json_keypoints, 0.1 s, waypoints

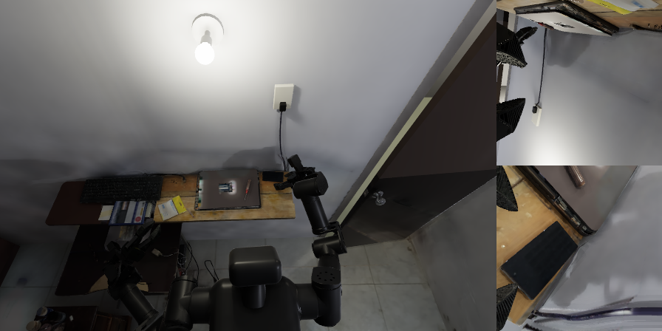R 603 -160 28, 42 53 -74, 67 -73 -15, 85. L 332 403 160, 75 -63 18, 2 30 96, 41. Camera -91 2 1206, 56 0 -83, -3 -100 -2
{"right": {"points": [552.6, -224.0, 116.1, 567.8, -121.8, 35.5, 637.7, -198.5, 19.8]}, "left": {"points": [241.4, 478.8, 139.3, 332.6, 411.9, 189.6, 331.1, 393.8, 131.2]}}

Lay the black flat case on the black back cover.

{"right": {"points": [563.1, -219.1, 114.6, 577.3, -116.4, 34.6, 648.0, -192.1, 18.7]}, "left": {"points": [241.3, 479.2, 140.4, 332.8, 411.9, 189.8, 330.9, 394.1, 130.8]}}
